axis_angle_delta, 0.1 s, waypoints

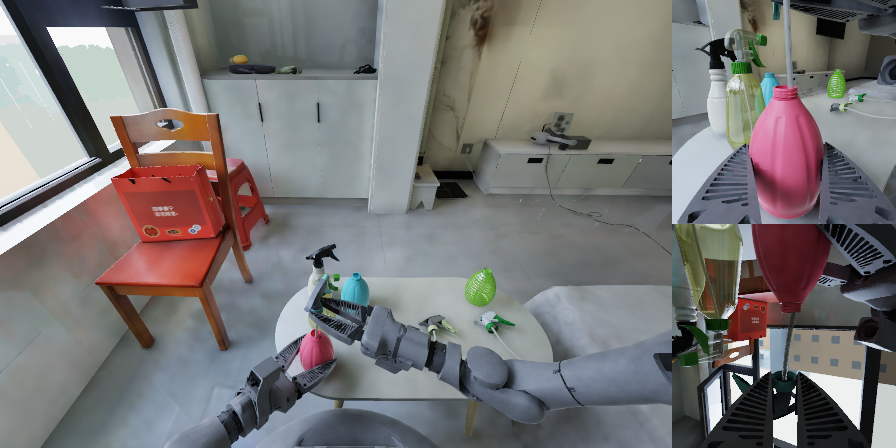R 422 67 225, 40 91 4, -91 40 0, 29. L 421 76 53, 74 -62 -26, -64 -77 0, 93. Base. Camera 40 23 735, 81 1 -58, 0 -100 -1

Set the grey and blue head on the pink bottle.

right position: -0.8 0.2 -3.6; rotation: 0.85 0.15 -0.51 0.6; gripper: 0.0
left position: 0.0 0.0 0.0; rotation: -0.80 -0.33 0.50 0.7; gripper: 5.3
base: 0.0 0.0 0.0
